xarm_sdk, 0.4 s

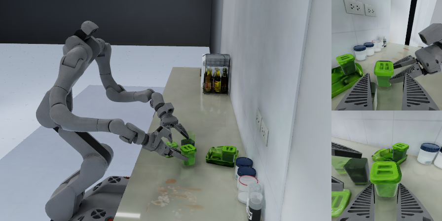R 567 -295 63, 73 41 -54, 49 -87 0, 63. L 543 -214 121, 48 -79 -38, -85 -52 1, 91. Camera 643 -1827 873, -10 93 -34, 99 11 0
right.set_servo_cartesian([566.6, -295.0, 63.0, 179.9, -57.3, 29.6])
right.set_gripper_position(448)
left.set_servo_cartesian([543.4, -213.8, 121.1, 177.9, -67.8, -56.7])
left.set_gripper_position(642)

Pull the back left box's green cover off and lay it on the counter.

right.set_servo_cartesian([562.6, -292.1, 51.5, 180.1, -57.0, 30.0])
right.set_gripper_position(160)
left.set_servo_cartesian([552.7, -220.7, 122.5, 180.3, -67.7, -58.7])
left.set_gripper_position(661)
